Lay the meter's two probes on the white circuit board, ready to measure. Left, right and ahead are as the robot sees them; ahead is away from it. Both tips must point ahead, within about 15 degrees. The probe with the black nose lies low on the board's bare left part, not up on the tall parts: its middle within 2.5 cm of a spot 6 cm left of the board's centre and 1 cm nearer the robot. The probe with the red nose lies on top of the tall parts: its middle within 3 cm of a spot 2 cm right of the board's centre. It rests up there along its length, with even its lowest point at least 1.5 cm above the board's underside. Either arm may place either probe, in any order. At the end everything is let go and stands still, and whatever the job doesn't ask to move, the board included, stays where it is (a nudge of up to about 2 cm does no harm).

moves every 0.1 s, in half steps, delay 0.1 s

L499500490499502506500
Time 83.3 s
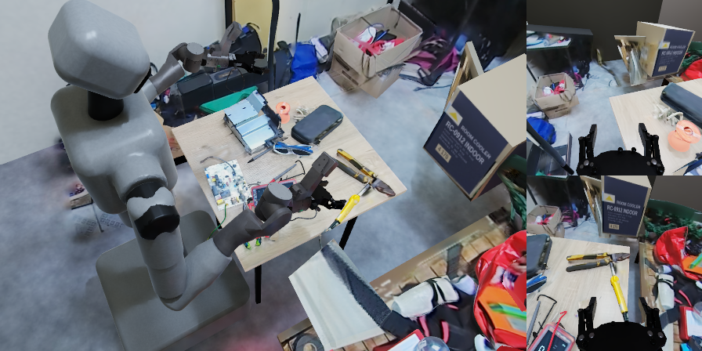C557 R554760402568557546559496419070e448755331 L506765541593530520521498402071e383753475

L495498479499504511500
L494492456498510521500
L490494438495512529500
L491486429496514532494
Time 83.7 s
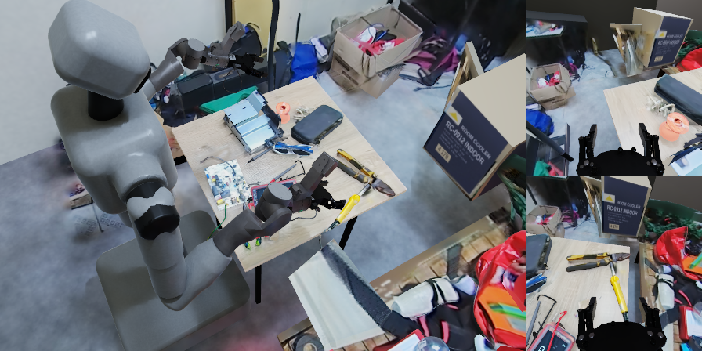C557 R554760402568557546559496419070e448755331 L505766533588545514517498401071e382752477

L490484426497516535494
L497484455501510519500
L499484456501510519500
L489494440499512531500
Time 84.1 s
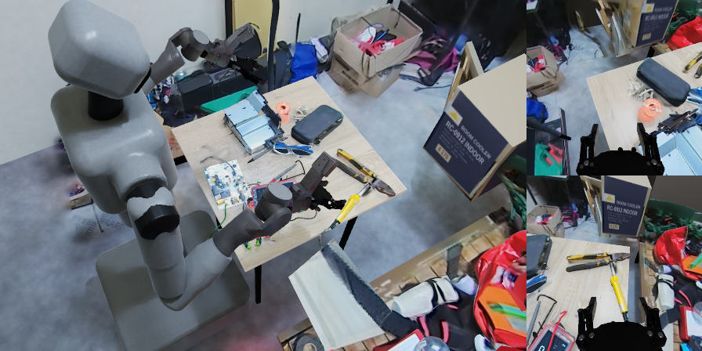C557 R554760402568557546559496419070e448755331 L502765522578562506510497401065e382748484

L499484456501512519500
L499486456503512520495
L489494441501512532495
L490492463505508525500e487374629
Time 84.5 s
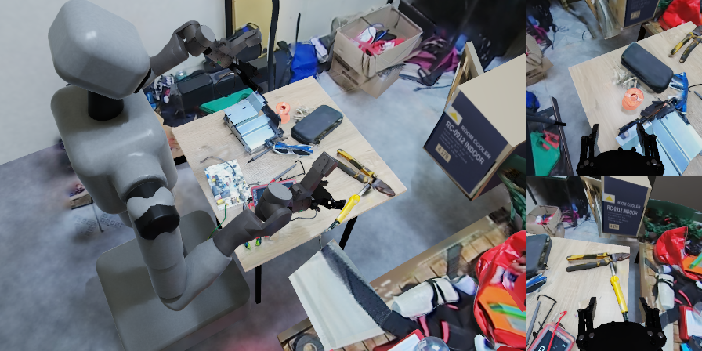C557 R554760402568557546559496419070e448755331 L502763511569572499501497400062e383740496

L480500457505504532500e509366618
L471506441506506540500e532356608
L472504451505504532500e532384579
L469510449505496528494e535434544
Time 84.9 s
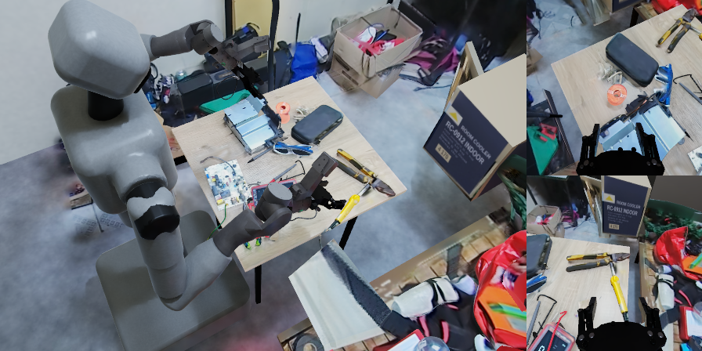C557 R554760402568557546559496419070e448755331 L501762501557582496498496400061e386725510

L473512445506488522494e538480514
L486512429504488514495
L492512423501484507495
L492516423500482504500e540496501
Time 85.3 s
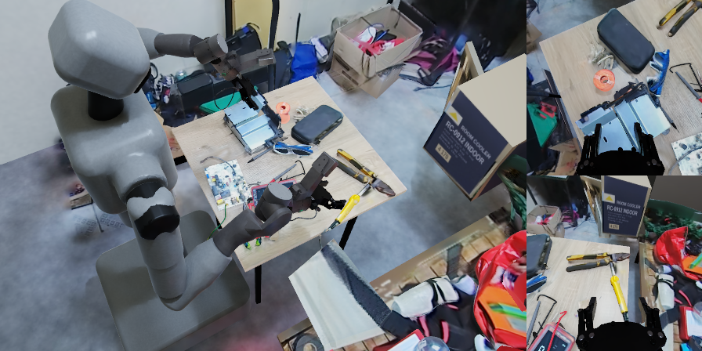C557 R554760402568557546559496419070e448755331 L497765490547588504510499401054e393720514

L489518424500482504500e545492501
L492510448501490503500
L493512446499488502500
L491518441501478503500
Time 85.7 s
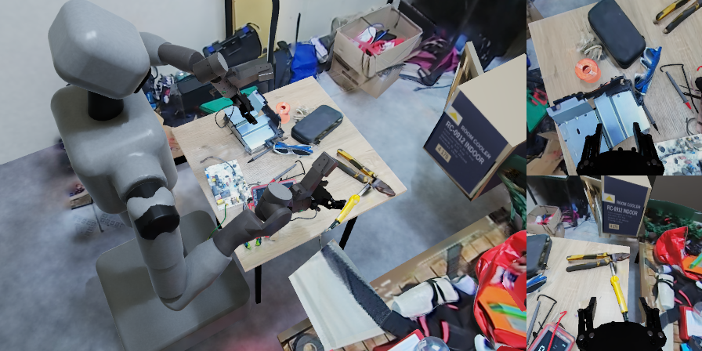C557 R554760402568557546559496419070e448755331 L495768479545589510523500403052e402717514

L489522424500478504500e592406523
L490522438504476502493
L493524446504476500493
L493524455504480502500
